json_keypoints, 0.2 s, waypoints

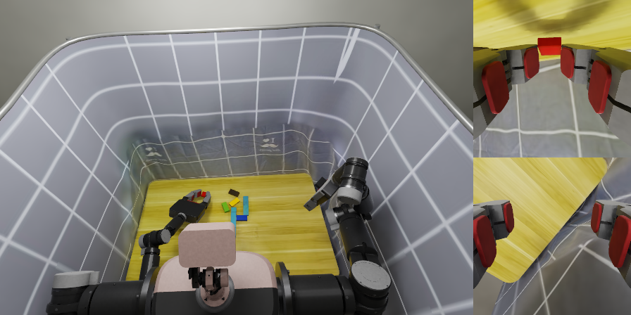R 421 -411 269, 30 -1 -95, 63 -75 21, 105. L 598 127 46, 80 -27 -54, 35 94 4, 28. Camera -125 -63 1226, 64 0 -77, -3 -100 -2
{"right": {"points": [384.4, -409.7, 383.2, 381.1, -364.4, 255.8, 460.1, -457.7, 281.8]}, "left": {"points": [502.3, 160.1, 110.7, 606.3, 149.6, 47.2, 589.7, 104.7, 45.5]}}

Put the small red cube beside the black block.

{"right": {"points": [384.4, -409.8, 383.1, 380.7, -364.1, 255.6, 460.4, -458.0, 281.8]}, "left": {"points": [501.8, 160.2, 113.1, 606.3, 149.7, 50.2, 589.9, 104.4, 49.0]}}
